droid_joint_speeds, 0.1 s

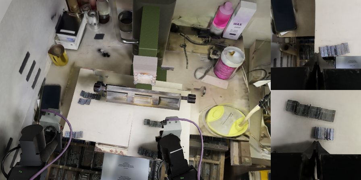R joints 28 55 10 5 13 12, 234 -141 21, 77 16 -62, 19 -98 -2, 0. L joints 4 35 10 -14 6 5, 219 233 38, 78 -4 -62, -6 -100 -1, 0. Camera 9 -44 901, 43 2 -90, 9 -100 2

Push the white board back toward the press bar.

[0.06, -0.13, -0.02, -0.10, 0.06, 0.08, 1.00, 0.00, 0.00, 0.00, 0.00, 0.00, 0.00, 1.00]
